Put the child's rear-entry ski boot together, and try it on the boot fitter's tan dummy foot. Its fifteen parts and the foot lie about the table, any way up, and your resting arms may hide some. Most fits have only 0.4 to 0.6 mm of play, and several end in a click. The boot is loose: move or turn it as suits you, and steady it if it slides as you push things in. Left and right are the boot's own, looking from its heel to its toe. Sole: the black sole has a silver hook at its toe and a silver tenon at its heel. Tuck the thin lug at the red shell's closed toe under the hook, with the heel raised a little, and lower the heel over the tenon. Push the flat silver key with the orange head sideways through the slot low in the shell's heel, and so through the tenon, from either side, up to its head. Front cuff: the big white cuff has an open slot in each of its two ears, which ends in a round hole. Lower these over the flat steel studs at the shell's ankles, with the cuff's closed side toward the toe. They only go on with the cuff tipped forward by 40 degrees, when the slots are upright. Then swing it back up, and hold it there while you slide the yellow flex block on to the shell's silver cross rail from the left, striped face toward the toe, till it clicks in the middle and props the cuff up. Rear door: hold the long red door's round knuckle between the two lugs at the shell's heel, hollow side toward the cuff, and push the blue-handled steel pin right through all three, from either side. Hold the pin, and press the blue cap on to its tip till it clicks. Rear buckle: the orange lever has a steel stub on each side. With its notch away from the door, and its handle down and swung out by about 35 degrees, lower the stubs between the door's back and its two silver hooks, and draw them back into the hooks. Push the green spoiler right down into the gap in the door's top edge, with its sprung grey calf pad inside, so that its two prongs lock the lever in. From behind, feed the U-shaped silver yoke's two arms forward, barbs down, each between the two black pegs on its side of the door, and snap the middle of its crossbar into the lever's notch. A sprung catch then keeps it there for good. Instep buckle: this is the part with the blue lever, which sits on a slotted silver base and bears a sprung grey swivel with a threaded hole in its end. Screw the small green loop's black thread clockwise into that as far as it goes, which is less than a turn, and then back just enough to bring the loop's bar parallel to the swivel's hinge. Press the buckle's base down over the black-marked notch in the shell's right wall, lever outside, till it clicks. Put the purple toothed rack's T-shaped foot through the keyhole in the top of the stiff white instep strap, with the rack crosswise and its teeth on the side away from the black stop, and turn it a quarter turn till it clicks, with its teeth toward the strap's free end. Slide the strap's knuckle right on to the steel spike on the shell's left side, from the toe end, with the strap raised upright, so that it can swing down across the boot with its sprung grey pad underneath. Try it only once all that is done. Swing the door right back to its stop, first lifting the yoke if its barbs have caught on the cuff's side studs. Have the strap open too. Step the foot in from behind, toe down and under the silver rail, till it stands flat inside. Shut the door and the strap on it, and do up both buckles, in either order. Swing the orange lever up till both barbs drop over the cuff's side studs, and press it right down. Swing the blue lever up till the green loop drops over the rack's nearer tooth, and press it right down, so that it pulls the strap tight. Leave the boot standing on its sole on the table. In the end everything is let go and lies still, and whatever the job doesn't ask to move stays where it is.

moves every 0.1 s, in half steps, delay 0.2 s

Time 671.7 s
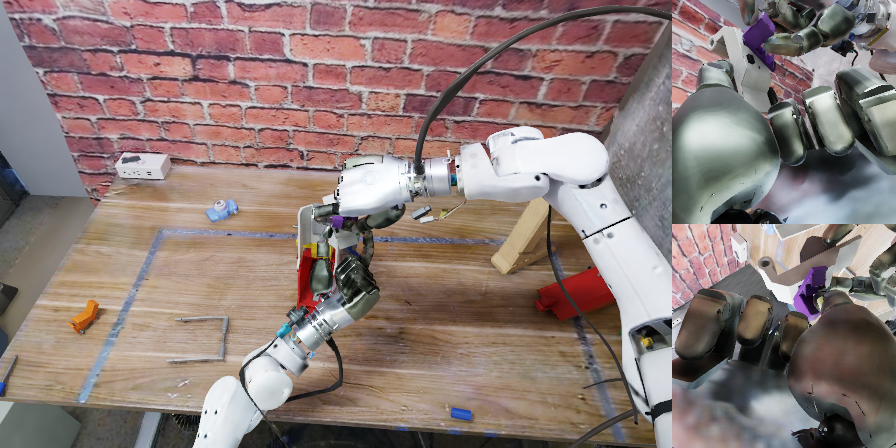C547 R501633373459588523588545485013e597618299 L505643379491418556599497511041e439672255

R510512503497506508490 L492492501
R508508501 L492492501502500496460
R506506504 L492492501502500496460
R506504506 L494492500502500496468
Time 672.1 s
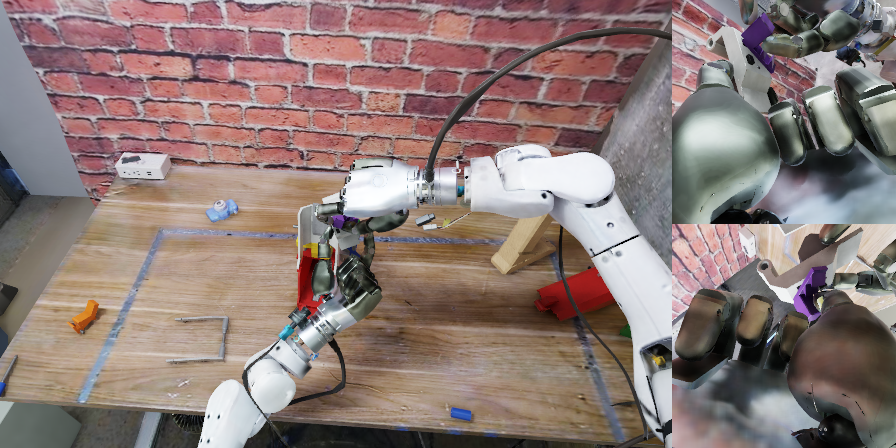C547 R502634373453585523584551482013e600620295 L505643379491418557599497511035e440672253

R506504506 L494490502502498498468
R506504506 L494490502502498498468
R504502506 L494490500
R504502504 L494490500
R506504504 L494490500
R506504506 L494490500
R506504506 L494490500
R506504504 L494490500
R506504506 L494492500
R506506506 L496494500
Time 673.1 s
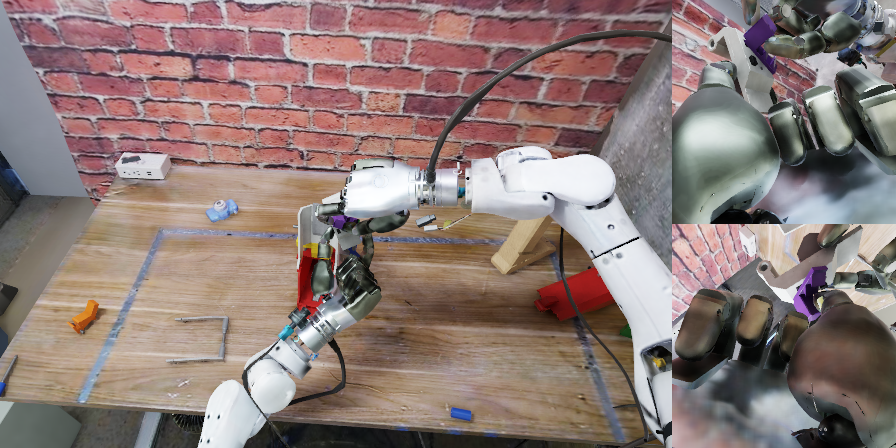C547 R502634373453585523584552482013e600621295 L505643379491418557599497512035e440672253

R506506506 L496494500
R506506506 L496494500
R506506506 L496494500
R506506506 L496494502
R506506506 L496494502
R506506506 L496496500
R506506504 L496496500
R504506504 L496496500
R504506504 L496496500
R502502502499508510490 L498496500
R500500502498514522490 L498498500
R504504502494516531490
R504506502494516531490
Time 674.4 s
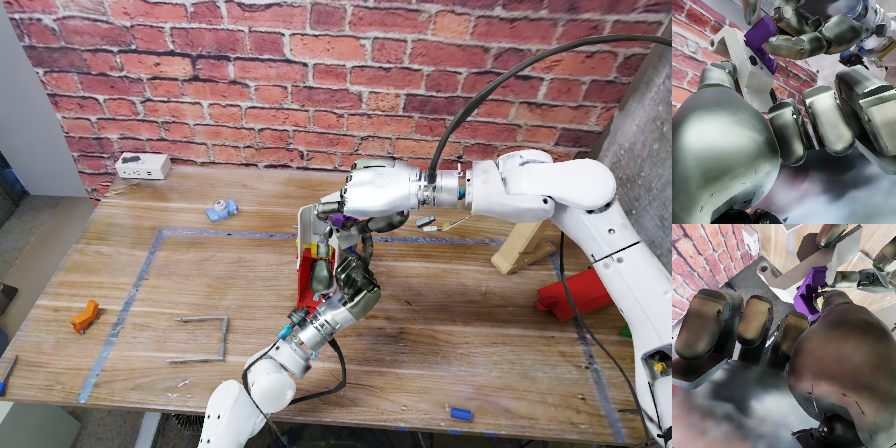C547 R501633373448582524579557478013e601624292 L504642379490418556599496512035e441672253

R504506502494518531490
R504506502494518531490
R504506502492516531490
R504504502492516531490
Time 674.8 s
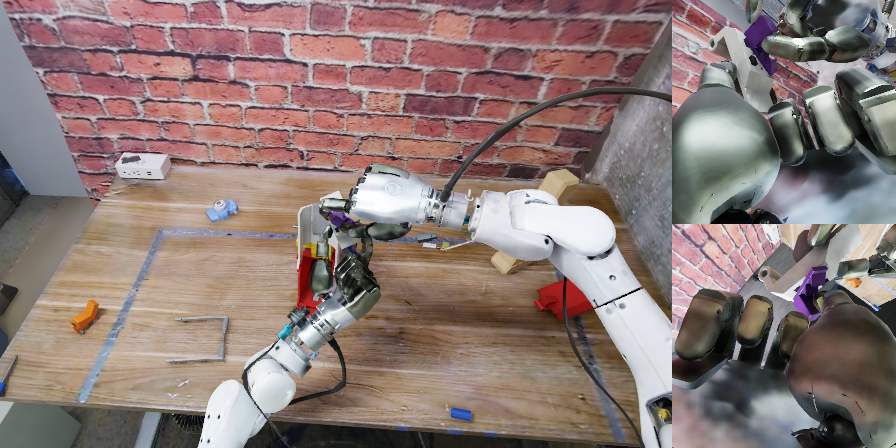C547 R501632373433568528560573468013e602634281 L504642379490418556599496512035e441672253

R502502502494516531490 L502500500500502500469
R502502502494516532490 L502500500500502500470
R502504500494516532490 L502500498500500500470
R500504500494516532490
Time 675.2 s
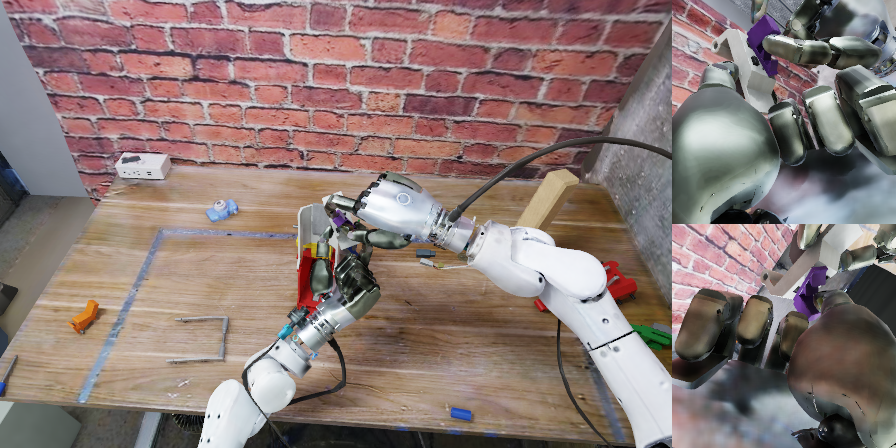C547 R501632374424556533543581461013e601642273 L504642379489418557599496512032e441672253

R500502500492516533490
R500502500492516533490 L504498498
R500502500494516532490 L504498498
R500502500494516532490 L504500498
